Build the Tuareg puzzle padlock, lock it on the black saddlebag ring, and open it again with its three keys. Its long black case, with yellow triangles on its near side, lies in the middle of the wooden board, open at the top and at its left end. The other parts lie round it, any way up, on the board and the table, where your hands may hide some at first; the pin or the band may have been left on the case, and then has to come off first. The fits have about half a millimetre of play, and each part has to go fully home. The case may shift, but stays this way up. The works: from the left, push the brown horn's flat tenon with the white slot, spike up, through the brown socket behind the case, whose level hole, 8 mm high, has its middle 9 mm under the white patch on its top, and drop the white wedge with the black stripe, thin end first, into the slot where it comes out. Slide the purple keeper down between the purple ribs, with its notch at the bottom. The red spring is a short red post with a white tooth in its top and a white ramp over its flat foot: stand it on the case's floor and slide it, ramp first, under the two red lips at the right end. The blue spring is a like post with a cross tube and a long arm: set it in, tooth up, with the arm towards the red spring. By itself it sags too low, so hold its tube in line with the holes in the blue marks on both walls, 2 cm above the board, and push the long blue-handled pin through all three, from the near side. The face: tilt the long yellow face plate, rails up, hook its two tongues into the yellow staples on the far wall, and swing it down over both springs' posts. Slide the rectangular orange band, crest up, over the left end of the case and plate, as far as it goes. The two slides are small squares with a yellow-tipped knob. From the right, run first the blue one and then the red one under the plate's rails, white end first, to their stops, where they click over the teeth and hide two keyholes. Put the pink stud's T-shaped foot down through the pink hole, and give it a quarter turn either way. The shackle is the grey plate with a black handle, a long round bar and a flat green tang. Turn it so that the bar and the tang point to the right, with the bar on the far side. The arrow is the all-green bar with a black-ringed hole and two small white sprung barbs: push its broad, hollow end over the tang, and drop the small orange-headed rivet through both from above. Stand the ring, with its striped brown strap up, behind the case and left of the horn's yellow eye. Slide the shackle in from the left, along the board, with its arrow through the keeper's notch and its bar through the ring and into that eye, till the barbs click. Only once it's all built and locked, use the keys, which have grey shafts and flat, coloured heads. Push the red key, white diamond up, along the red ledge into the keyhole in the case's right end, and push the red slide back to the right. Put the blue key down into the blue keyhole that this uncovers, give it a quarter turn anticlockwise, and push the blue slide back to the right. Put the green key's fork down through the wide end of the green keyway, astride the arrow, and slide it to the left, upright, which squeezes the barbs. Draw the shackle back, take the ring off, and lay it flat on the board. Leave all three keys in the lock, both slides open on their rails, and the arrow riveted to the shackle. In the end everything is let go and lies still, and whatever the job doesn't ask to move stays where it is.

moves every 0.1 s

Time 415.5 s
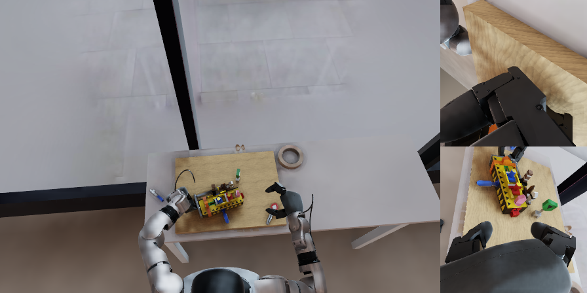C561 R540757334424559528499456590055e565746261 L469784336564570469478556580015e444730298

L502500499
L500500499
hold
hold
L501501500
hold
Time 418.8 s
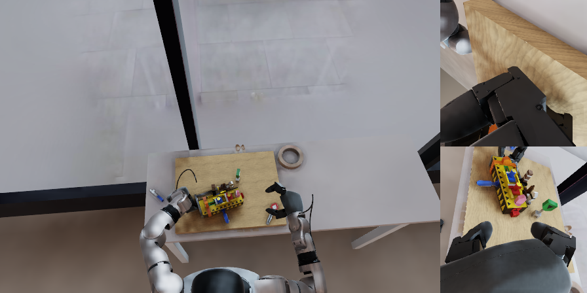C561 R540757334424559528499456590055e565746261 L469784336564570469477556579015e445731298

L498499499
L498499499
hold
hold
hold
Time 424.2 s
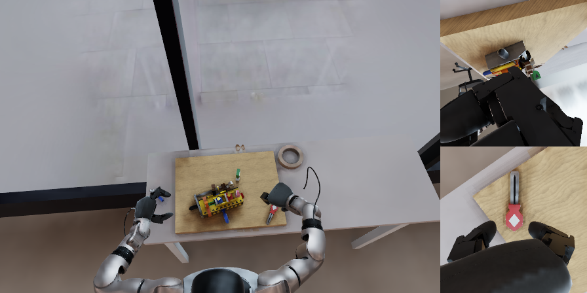C561 R549778336501600499410501544046e564733284 L449759332586544526488469594053e417726264

L493492498510501498500
L492491498511500498500
L494492499509500498500
L496493500506500499500
L498495500503500500500
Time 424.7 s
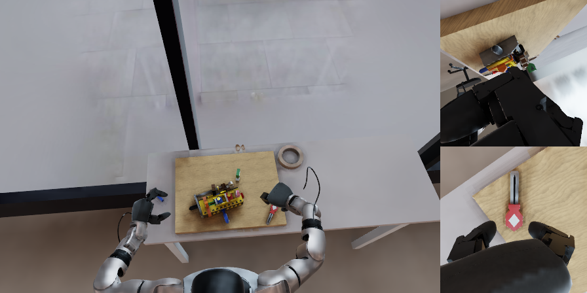C561 R549778336501600499410501544046e564733284 L447757331587538530487459590053e417727263

L499498500
L498498500e500503497
L498498500
L498499500
L500498500
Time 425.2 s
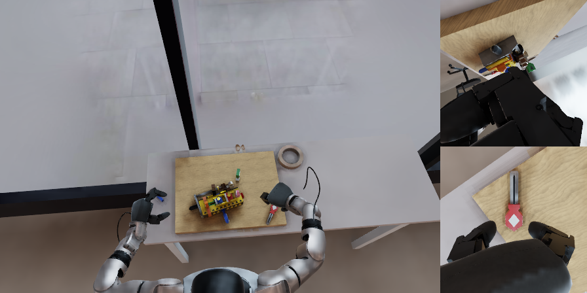C561 R549778336501600499411501545046e564733284 L447757331587538530487458590054e417728262

hold
hold
hold
hold
hold
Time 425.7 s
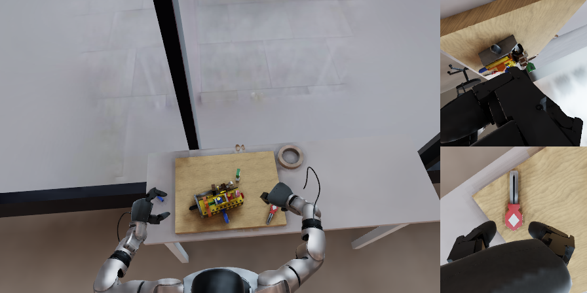C561 R549778336501600499411501545046e563733284 L447757331587538531487458590054e417728262

hold
R500506500
R500511500
R500514500
R500512499
R501508499
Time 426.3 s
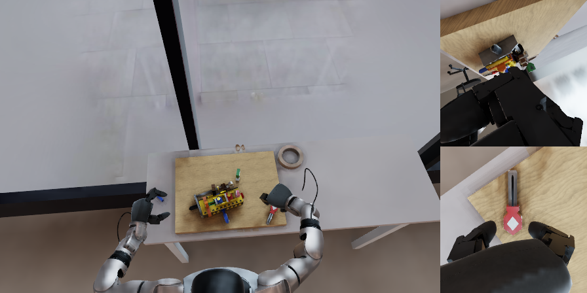C561 R548781336500600500411500545046e562734285 L447757331587538531487458590054e417728262

R501507499
R500508499
R499509499
R500509499499499499493
R500508499499499499493
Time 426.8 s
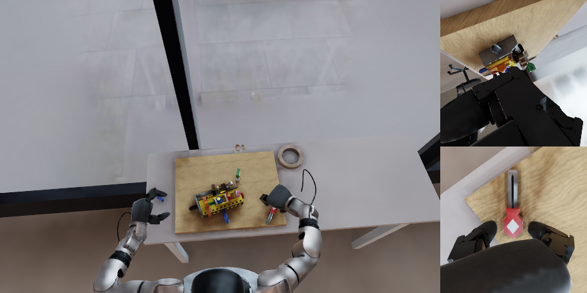C561 R548784336500600500411500545043e561735286 L447757331587538531487458590054e417728262

R500505499499499499495
R499504498
R499502498
R499502498
R499502498
R499502499
R499502499
hold
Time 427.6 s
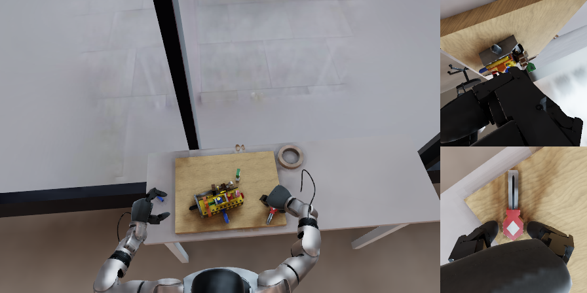C561 R548785336500600500410501544040e560735286 L447757331587538531487458590054e417728262

hold
R500502499499500500462
R500502499499500500462
R501501499500500500475
R501501500500500500477
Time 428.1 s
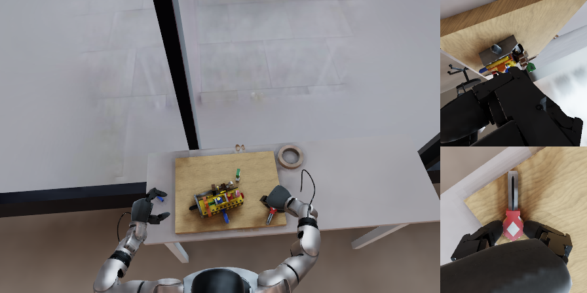C561 R548785336500600499410501544027e560735286 L447757331587538531487458590054e417728262

R501501500500500500477
R501501500500501500477
hold
R500488500
R500476499
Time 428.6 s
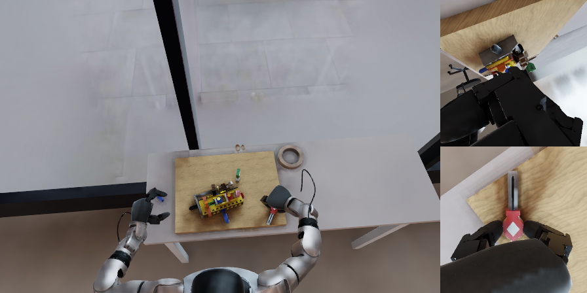C561 R549784335502600498411503545027e561735286 L447757331587538531487458590054e417728262

R497478500
R495485503502499503490
R497494502
R499496502
R499496503
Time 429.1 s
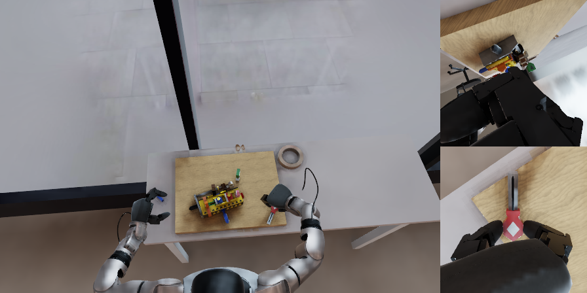C561 R548780335501600498410502544027e563734284 L447757331587538531487458590054e417728262

R500496502
R500496502
R499497502
hold
hold
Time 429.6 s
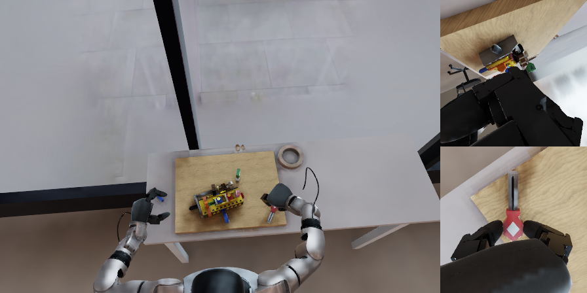C561 R548779336500600499410501544027e563734284 L447757331587538531487458590054e417728262

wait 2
R495499507500508500490
R491498514500517500490
R487497518500523500490
R487496519501524500490
R487495520501524500490
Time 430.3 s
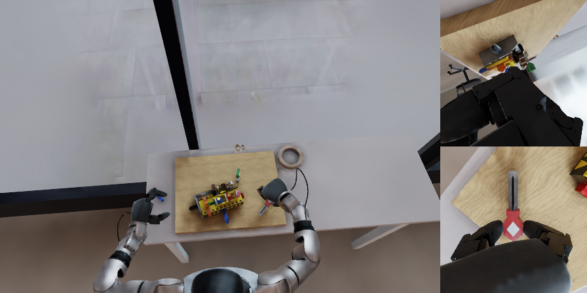C561 R544778342500600499424501566027e561738283 L447757331587538531487458590054e417728262

R488496520501524500490
R488496519500524500490
R489496519500524499490
R495496513501516498490
R496497511501514498490
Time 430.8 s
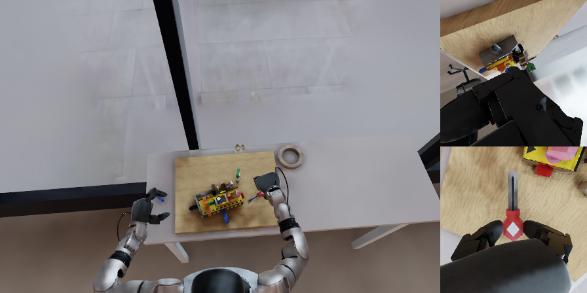C561 R538777349498600499449500586027e554742286 L447757331587538531487458590054e417728262

R495498511501513498490
R492498512501514498490
R497500507500510498490
R499503504500506497490
R499506503500504497490
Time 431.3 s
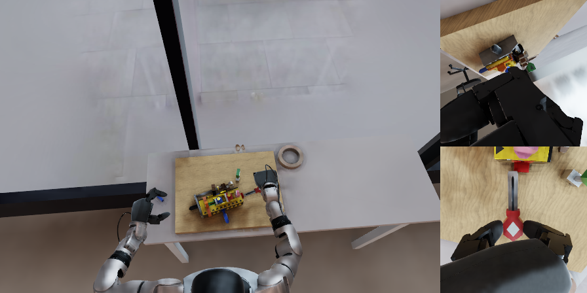C561 R536777353498600500463499593027e550743289 L447757331587538531487458590054e417728262

R496507503500503498490
R497508503500503498490
R497507504501503498490
R497505503501501497490
R498502502501500497490
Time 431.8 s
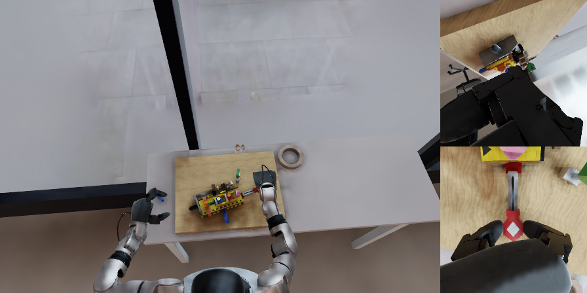C561 R535780354498600500469500595027e547744290 L447757331587538530487458590054e417728262

R498500501501499497490
R497500501
R497500500501498498490
R497500500500498498490
R498499500
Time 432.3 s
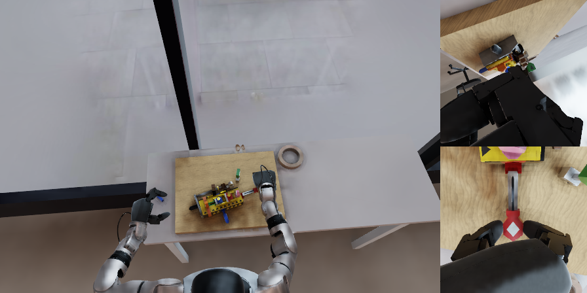C561 R535780354499600500468500595027e547744290 L447757331587538530487458590054e417728262

hold
hold
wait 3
R498502500
R495504500
R495504500
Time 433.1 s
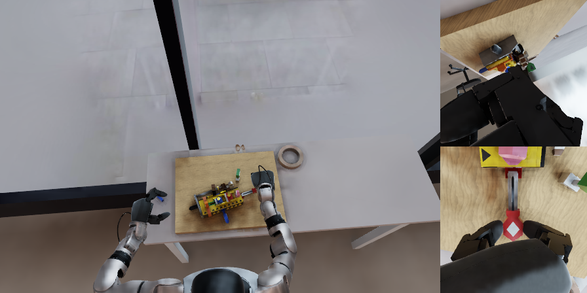C561 R534781354500600499467500594027e546744290 L447757331587538530487458590054e417728262

R499503500
hold
hold
hold
hold
hold
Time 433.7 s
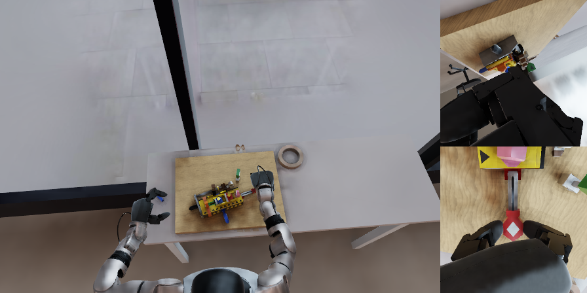C561 R534781354500600500467500595027e546744290 L447757331587538530487458590054e417728262

hold
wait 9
R499500500500501500490
R498500500
R497500500
R497500499
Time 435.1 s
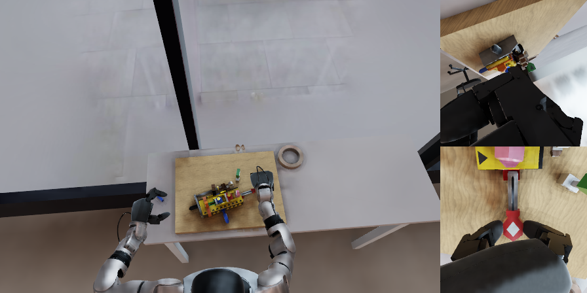C561 R533781354500600500469500595027e546745290 L447757331587538530487458590054e417728262

R497500499
R497500499
R499500499
hold
hold
R496500499
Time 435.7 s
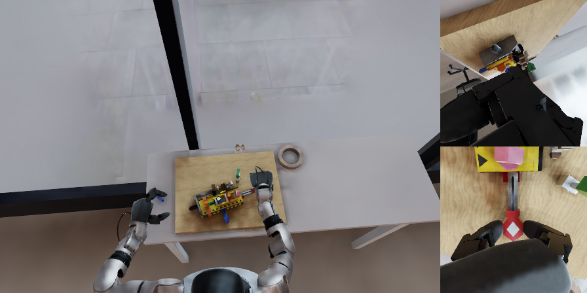C561 R533781354500600500469500595027e545745290 L447757331587538530487458590054e417728262

R494500498
R494500498
R495500499
R495500499
R495500500
R495500500
R495500500
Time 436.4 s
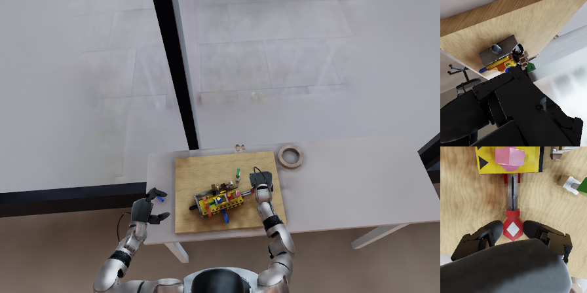C561 R532781353500600500470500595027e545745290 L447757331587538530487458590054e417728262

R495500500
hold
R502499501
R503499501
R502499501
R502499501
R502499501
R502499501
hold
R498499499
R495499498
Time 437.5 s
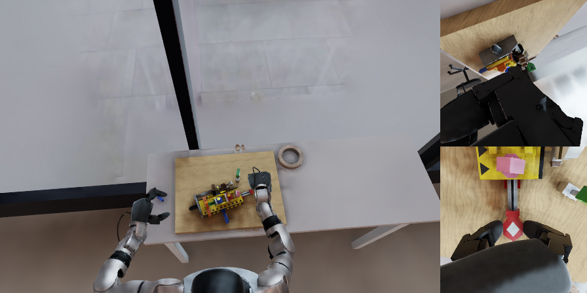C561 R531781353500600499469501595027e545745290 L447757331587538530487458590054e417728262

R495499498
R492500498
R489501497
R491501497
R495501498
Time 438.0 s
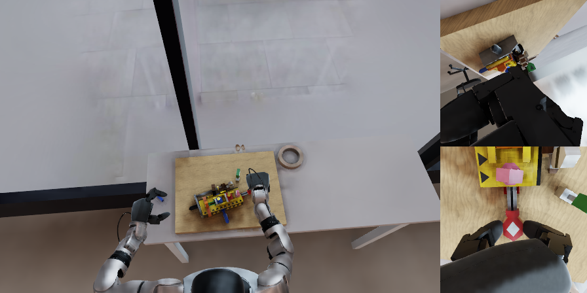C561 R529781353500600500470500595027e544746290 L447757331587538530487458590054e417728262

R496502498
R496502498
R497502498
R497502498
R498501498
R499501499
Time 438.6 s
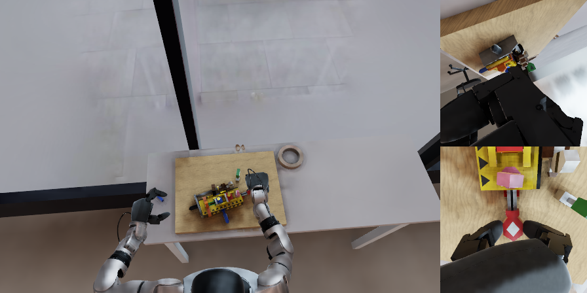C561 R528781353500600500469500595027e544746290 L447757331587538530487458590054e417728262

hold
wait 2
R498501498
R495501497
R495501497
R494501497
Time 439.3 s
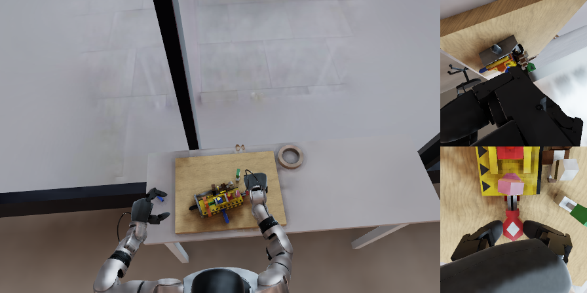C561 R527781352500600500469500595027e544746289 L447757331587538530487458590054e417728262

R493501497
R493501497
R495501498
R496501499
R496501499
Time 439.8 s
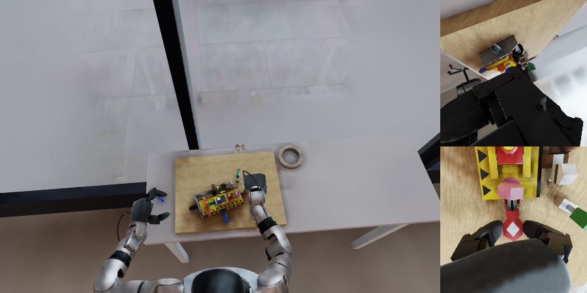C561 R526781352500600500470500595027e543747289 L447757331587538530487458590054e417728262

R497501499
R498501499
R498501499
hold
hold
R498500499
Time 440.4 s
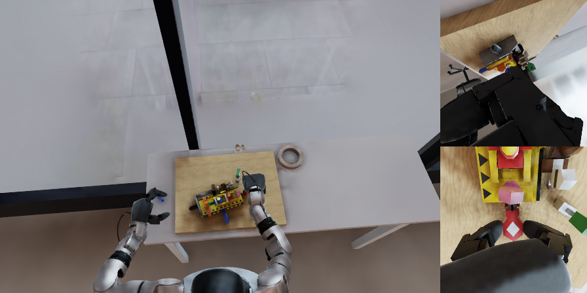C561 R525781351500600500469500595027e543747289 L447757331587538530487458590054e417728262

R498500499
R497500499
R497500499
R498500499
hold
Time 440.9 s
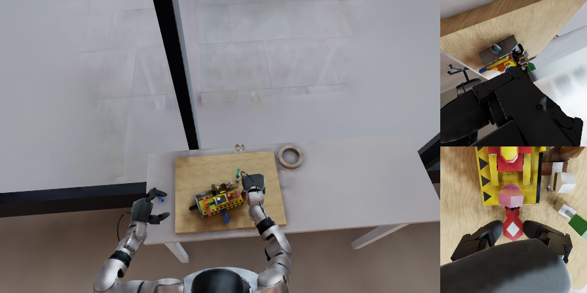C561 R525781351500600500469500595027e543747289 L447757331587538530487458590054e417728262

hold
hold
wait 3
R498500499
R497500499
R497500499
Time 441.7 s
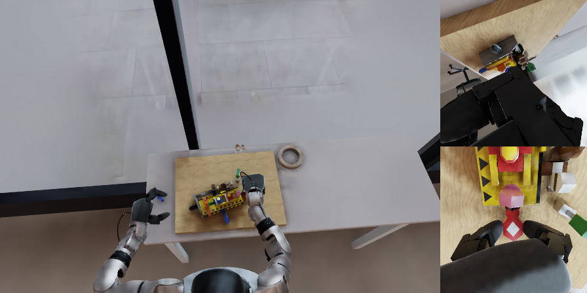C561 R525781351500600500470500595027e543747289 L447757331587538530487458590054e417728262

R498500500
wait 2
R498500500
R497500500
R498499500
R498500500
R498500500
R498499500
R498500500
R498500500
R498500500
R498500500
R499499500500499500522
R500499501500499500522
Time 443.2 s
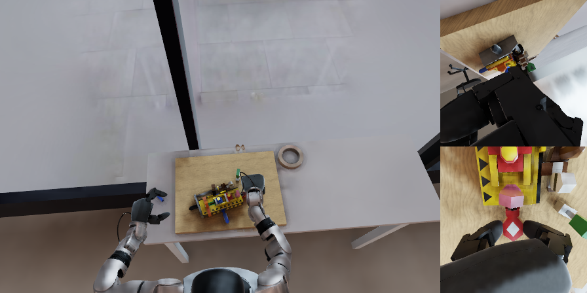C561 R523781351500600500468501595030e542747289 L447757331587538530487458590054e417728262

R500499501500499501518
R506498503501502500512
R508497503501503499509
R508497504502504499507
R508497504502503499505
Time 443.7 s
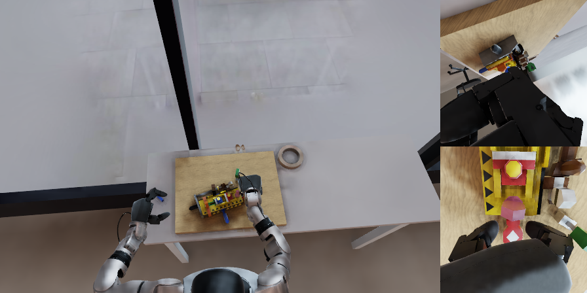C561 R522782350499600498466501594039e542747289 L447757331587538530487458590054e417728262

R508497504502503499505
R506497503501502499505
R505498502501502500505
R503499501
R502499501
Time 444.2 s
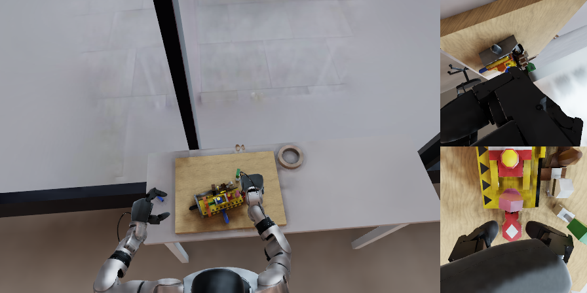C561 R523781351500600500468500595039e543747289 L447757331587538530487458590054e417728262

hold
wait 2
R500488499
R500477499
R488466496504498498460
R476462493508496496460
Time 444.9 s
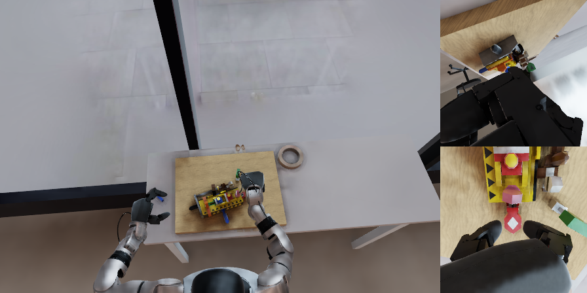C561 R522773350501600502468499595021e544746290 L447757331587538530487458590054e417728262

R467468489512495494473
R464475487514495492490
R468482488512496493500
R469491489512496493500
R470499489512496494500
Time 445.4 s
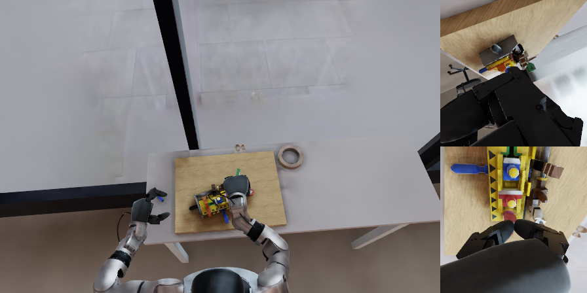C561 R508764346510597520461485591000e540747290 L447757331587538530487458590054e417728262

R472502490511497494500
R482503493508498495500
R489509495505499496500
R492512496504499497500
R493514496502499498500
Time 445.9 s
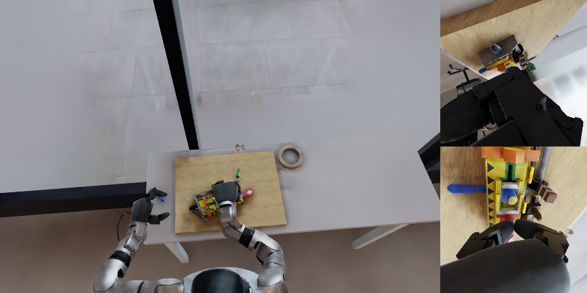C561 R502767343515594531458478588000e535750289 L447757331587538530487458590054e417728262

R494511496
R496510497
R498511498
R498512498
R498513497
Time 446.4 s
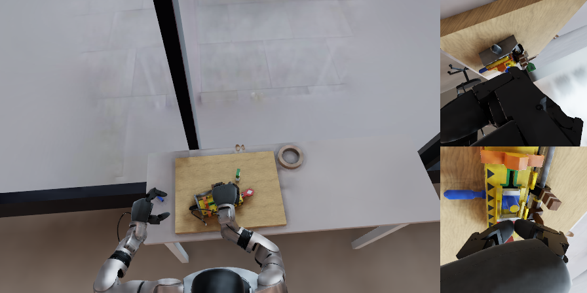C561 R501770343516593533457476587000e533751287 L447757331587538530487458590054e417728262

R498511497
R498509496
R498506497
R497504497
R497504497
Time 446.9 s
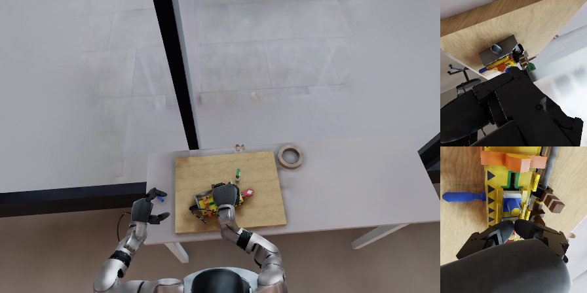C561 R501772343516593533457477587000e533751287 L447757331587538530487458590054e417728262

R497504497
R497504497
R498503497
R499502498
hold
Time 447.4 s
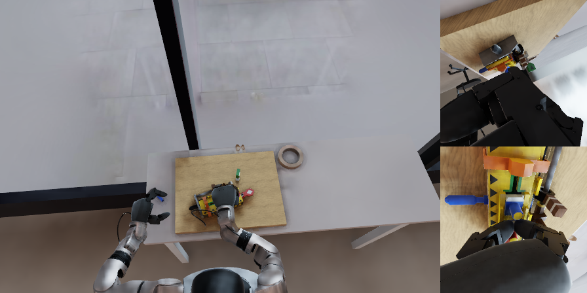C561 R501773343516593532457478587000e533752287 L447757331587538530487458590054e417728262

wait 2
R502500501
R505499501
R506499502
R506499502
R504499502
R503499502
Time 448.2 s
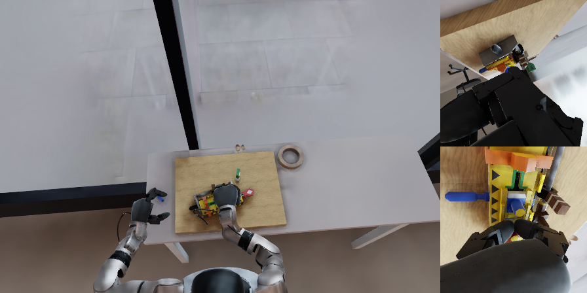C561 R502773343516594531456478587000e534752286 L447757331587538530487458590054e417728262

R501499501
hold
R501499501
R501499501
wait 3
R503499501501500500500
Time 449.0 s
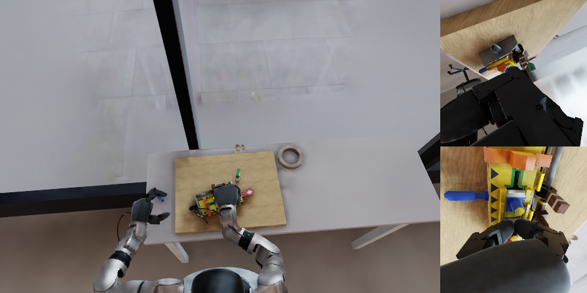C561 R502773343515594532456478587000e534752286 L447757331587538530487458590054e417728262

R505499502
R506500502
R506500502
R504500501
hold
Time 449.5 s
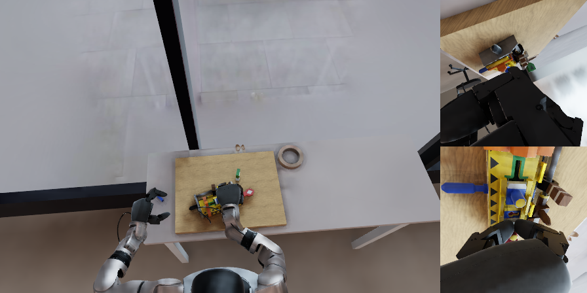C561 R505772344515593532456477587000e536751286 L447757331587538530487458590054e417728262

hold
hold
R502501501
R503501501
R502501501
hold
